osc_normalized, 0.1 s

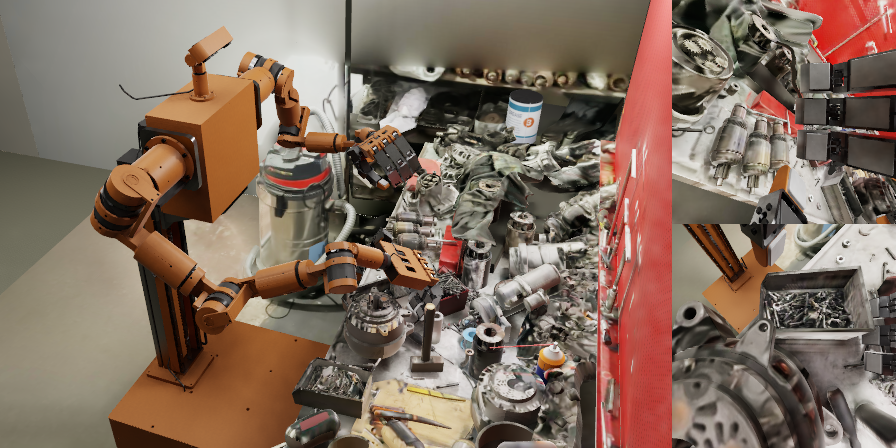R 519 -91 102, -69 -18 -70, -72 17 67, 114, tips -129 -32 146, -225 -161 110, -204 -194 106, -174 -218 92. L 449 310 172, 43 1 -90, 90 -12 43, 22, tips -133 67 122, -119 91 119, -95 117 119, -72 141 108. Camera 915 -1471 1281, -28 78 -56, 94 34 0

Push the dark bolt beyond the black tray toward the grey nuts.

[0.005, 0.006, 0.012, 0.000, 0.000, 0.000, -1.00, 0.000, 0.000, 0.000, 0.000, 0.000, 0.000, 0.000, 0.000, 0.000, 0.000, 0.000, 0.000, 0.000, 0.000, 0.000, 0.000, 0.000, 0.000, 0.65, 0.000, 0.000, 0.000, 0.000, 0.000, 0.000, 0.000, 0.000, 0.000, 0.000, 0.000, 0.000]
